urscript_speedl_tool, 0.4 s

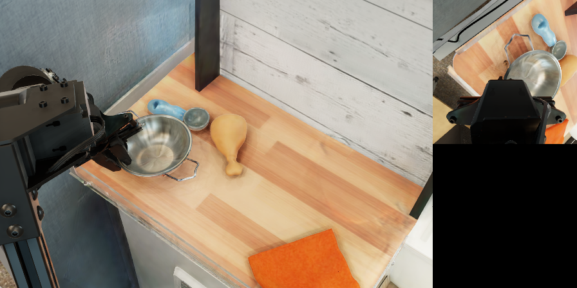R -121 580 420, 39 91 13, 86 -42 29, 6. Camera 614, 0 80 60, 100 0 0

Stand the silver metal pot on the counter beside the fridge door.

speedl(in_tool([0.001, -0.004, 0.010, -0.01, 0.01, 0.00]), a=5)
rq_move(148)
